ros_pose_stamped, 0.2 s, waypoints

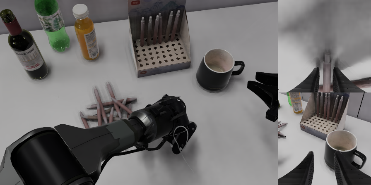R 306 -267 170, 74 57 -36, 61 -79 0, 25. L 307 -18 20, 38 16 -91, -70 69 -17, 17. Camera 13 38 697, 49 -7 -87, -13 -99 0
right_pose: {position: {x: 0.3058, y: -0.2665, z: 0.1703}, orientation: {x: -0.779, y: -0.265, z: -0.537, w: 0.185}}
right_gripper: {position: 0.0252}
left_pose: {position: {x: 0.3075, y: -0.0176, z: 0.0203}, orientation: {x: -0.395, y: 0.895, z: -0.004, w: 0.208}}
left_gripper: {position: 0.0173}

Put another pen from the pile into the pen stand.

right_pose: {position: {x: 0.3054, y: -0.2662, z: 0.1697}, orientation: {x: -0.780, y: -0.266, z: -0.536, w: 0.183}}
right_gripper: {position: 0.0248}
left_pose: {position: {x: 0.3111, y: -0.0137, z: 0.0137}, orientation: {x: -0.393, y: 0.895, z: 0.002, w: 0.212}}
left_gripper: {position: 0.0000}
